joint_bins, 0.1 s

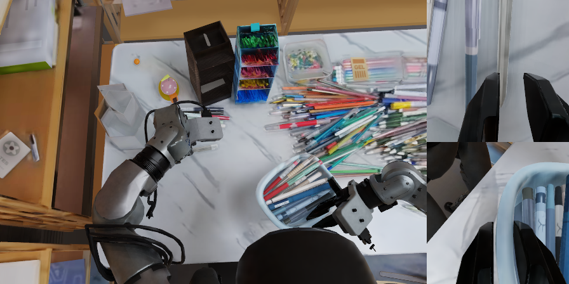R joints -55 -85 69 -8 32 -39 63, 152 -114 111, -33 70 -63, 83 54 17, 13. L joints -83 47 -74 21 -12 46 -68, 327 143 43, -1 -12 -99, -98 -17 3, 18. Camera 104 85 749, 32 0 -95, -2 -100 0

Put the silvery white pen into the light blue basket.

128 128 128 128 128 128 128 13 128 128 128 129 128 127 129 59
